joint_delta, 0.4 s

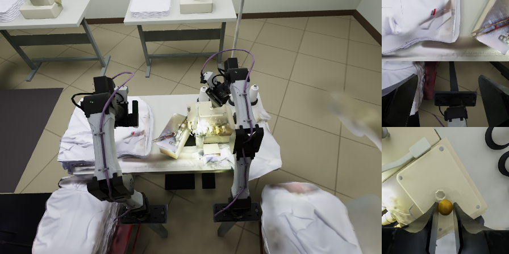R joints 3 121 136 -82 -29 -51, 443 -132 236, 31 50 -81, 86 -52 2, 21. L joints 10 86 111 -86 5 9, 282 251 305, 49 0 -87, 0 -100 0, 87. Camera -195 -23 970, 57 1 -82, -2 -100 -2

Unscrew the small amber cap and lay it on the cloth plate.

R503521517493471492489
